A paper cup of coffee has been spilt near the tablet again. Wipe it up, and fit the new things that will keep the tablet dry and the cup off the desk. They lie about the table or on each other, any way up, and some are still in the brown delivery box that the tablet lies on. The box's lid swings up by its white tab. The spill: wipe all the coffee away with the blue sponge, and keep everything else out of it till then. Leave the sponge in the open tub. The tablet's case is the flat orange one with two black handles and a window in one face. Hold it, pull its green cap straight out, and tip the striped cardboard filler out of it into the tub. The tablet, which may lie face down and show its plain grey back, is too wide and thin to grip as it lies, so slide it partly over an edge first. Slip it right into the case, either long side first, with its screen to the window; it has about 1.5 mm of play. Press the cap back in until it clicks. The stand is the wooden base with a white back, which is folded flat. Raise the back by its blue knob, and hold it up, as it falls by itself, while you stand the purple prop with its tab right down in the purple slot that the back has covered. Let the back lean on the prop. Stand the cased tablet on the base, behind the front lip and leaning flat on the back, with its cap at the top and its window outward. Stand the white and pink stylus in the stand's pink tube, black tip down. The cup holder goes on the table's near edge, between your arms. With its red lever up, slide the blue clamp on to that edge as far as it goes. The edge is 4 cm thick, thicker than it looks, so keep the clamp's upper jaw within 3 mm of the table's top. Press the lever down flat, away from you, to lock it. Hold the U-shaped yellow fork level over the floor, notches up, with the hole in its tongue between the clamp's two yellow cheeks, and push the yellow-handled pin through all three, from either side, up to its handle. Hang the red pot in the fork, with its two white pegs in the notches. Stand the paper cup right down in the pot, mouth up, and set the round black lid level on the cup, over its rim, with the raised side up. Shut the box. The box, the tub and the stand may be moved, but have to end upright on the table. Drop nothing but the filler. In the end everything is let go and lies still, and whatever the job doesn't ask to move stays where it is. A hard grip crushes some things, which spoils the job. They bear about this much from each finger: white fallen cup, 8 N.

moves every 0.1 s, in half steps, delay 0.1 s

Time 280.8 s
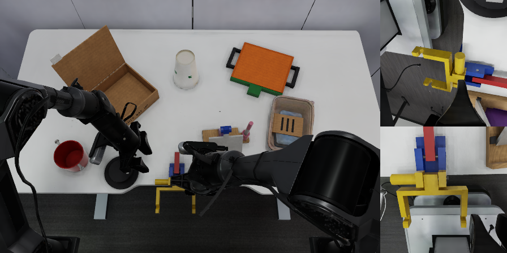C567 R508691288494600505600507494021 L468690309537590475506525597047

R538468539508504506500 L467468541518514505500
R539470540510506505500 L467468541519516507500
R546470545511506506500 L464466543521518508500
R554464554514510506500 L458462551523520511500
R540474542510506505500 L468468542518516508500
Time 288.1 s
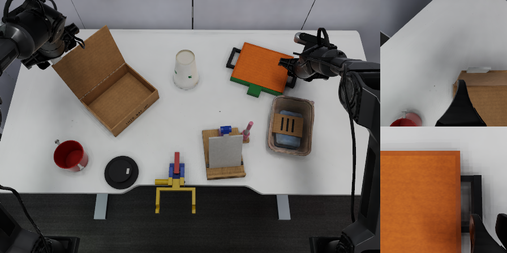C567 R585703379513590541593503463021 L415652364465586537570498572047

L485530513
L485534516
L488532516503500500500
L491528516
L491528514
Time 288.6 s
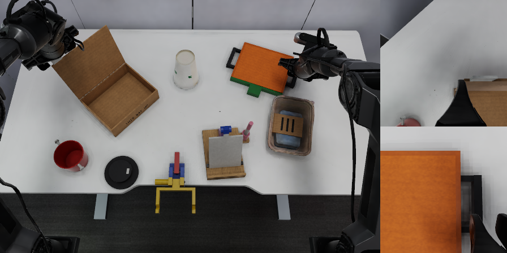C567 R585703379513590541593503463021 L412656366464586537570498572047

L491528511
L491528511
L491524511
L498518504
L503512497497502497500
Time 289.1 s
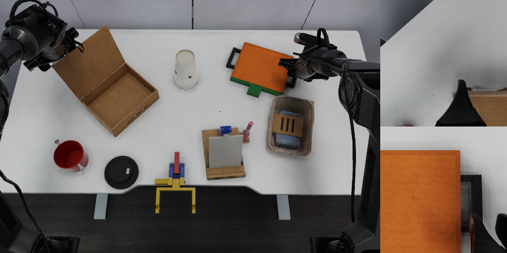C567 R585703379513590541593503463021 L411660368464586537570498572047

L504510496497502497495
L504510496497502500495
L504510496497502500494
L503510497499502499494
L502510496499502499494
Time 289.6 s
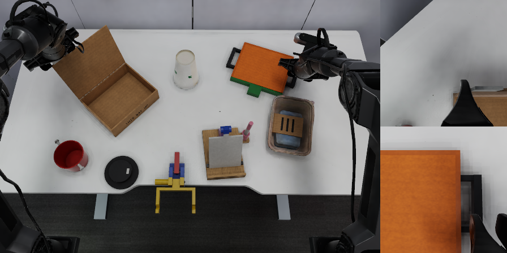C567 R585703379513590541593503463021 L411660368464586537570498572040

L502510496497502500494
L502510496497502500494
L502510496497502500494
L502510496499502499494
L502510496499502499494
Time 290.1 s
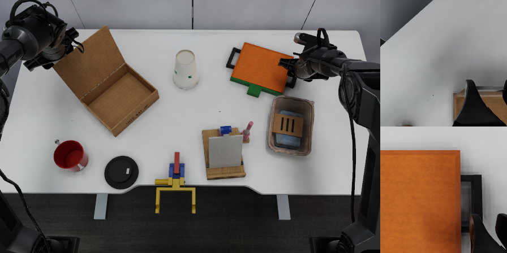C567 R585703379513590541593503463021 L411660368464586537570498572030

L502510496497502500494
L503510497497502500495
L503510497499502499495
L503510497499502499507
L503510497
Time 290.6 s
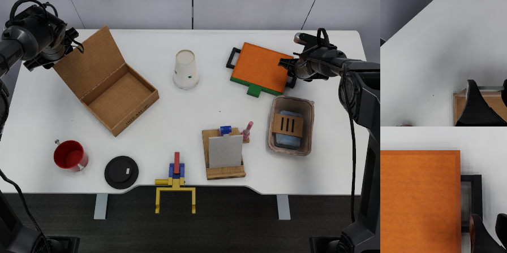C567 R585703379513590541593503463021 L411660368464586537570498572028

L503510497
L503510497
L503510497
L503510497
L503508497
L503508497
L503508497
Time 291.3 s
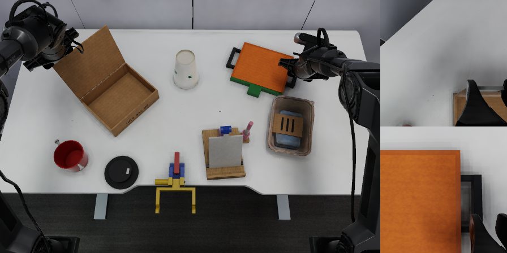C567 R585703379513590541593503463021 L411660368465586538570497572028

L503508497
L503508497
L500508497
L500508497
L500508497
L500508497
L500506497
L500506497
L517504480493500498500
L533502462489500494500
L541502453486500494500
L547502450486500491500
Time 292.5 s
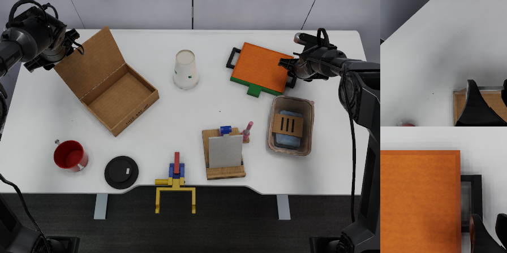C567 R585703379513590541593503463021 L412659366466586538571497570028

L547506450486496491500
L545508451488496489500
L545510451488494489500
L545512451488494489500
L545516451488492489500
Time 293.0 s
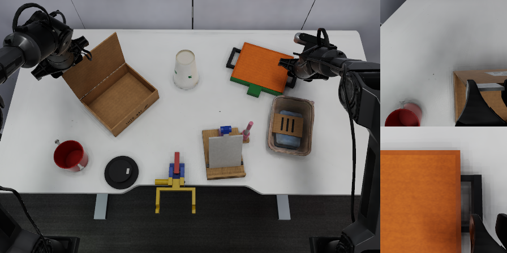C567 R585703379513590541593503463021 L420659359471590534572498569028

L545518451488490489500
L545520454489490488500
L545522454489492488500
L543524458489492488500
L543526461492492488500
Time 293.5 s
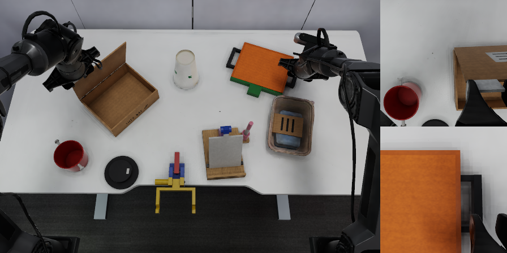C567 R585703379513590541593503463021 L428661352476593528572498569028

L540526464492492488500
L539528465492492488500
L540538464491494490500
L542546460488494489500
L544558456486494488500
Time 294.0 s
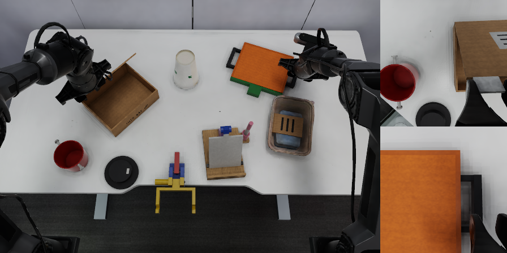C567 R585703379513590541593503463021 L435667345481596523571497570028

L545566454485494486500
L541570458484496488500
L538572461485498489500
L532572466486500488500
L527572470486500488500
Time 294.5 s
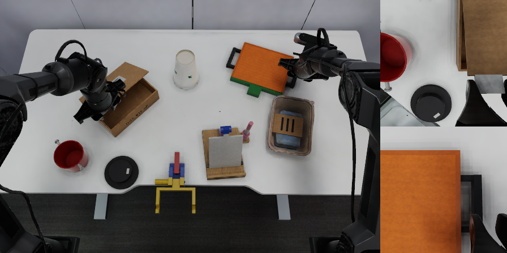C567 R585703379513590541593503463021 L443680337489599514570498571028

L520574477488498489500
L511576482488496489500
L507566496491496490500
L508556506493498490500
L504546510495498491500
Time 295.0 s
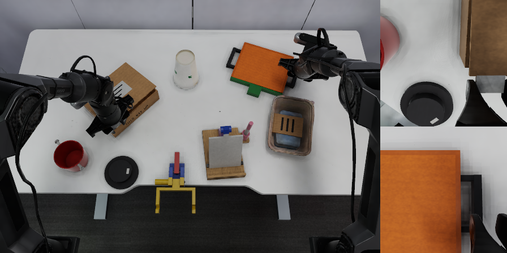C567 R585703379513590541593503463021 L447694333497600507570497572028

L502540511496498493500
L501522507
L501506501497500500500
L501506501
L500508503
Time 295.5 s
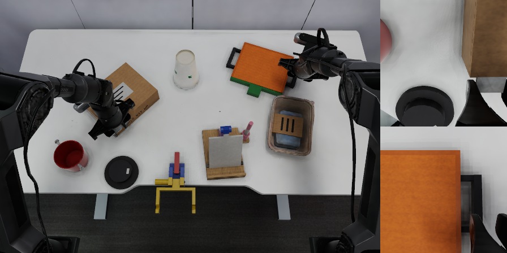C567 R585703379513590541593503463021 L447699333500600504570497572028

L500508503499498501520
L500508503499498501520
L498504504500498500511
L500498508
L500496508
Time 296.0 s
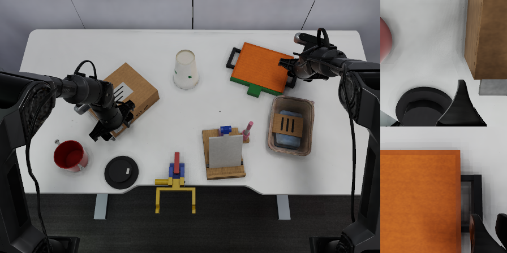C567 R585703379513590541593503463021 L447700333500600503569498572047

L500496506
L500472503
L500446500499500501500
L501432504
L501432501
